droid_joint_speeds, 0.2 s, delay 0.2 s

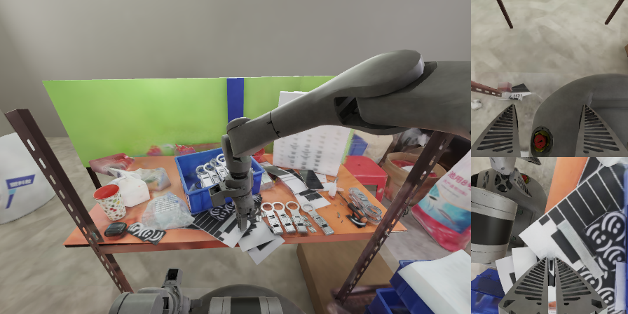R joints 31 -5 -123 -83 47 -46 48, 350 7 21, 3 -4 -100, 96 29 1, 11. L joints 95 -1 1 -114 1 65 0, 215 224 -228, 41 0 -91, 0 -100 0, 119. Base. Camera -121 24 588, 86 1 -50, 0 -100 -1

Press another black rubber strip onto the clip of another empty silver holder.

[0.00, 0.00, 0.00, 0.01, 0.00, 0.01, 0.01, 0.90, 0.00, 0.00, 0.00, 0.00, 0.00, 0.00, 0.00, 0.01, 0.000, 0.000, 0.00]
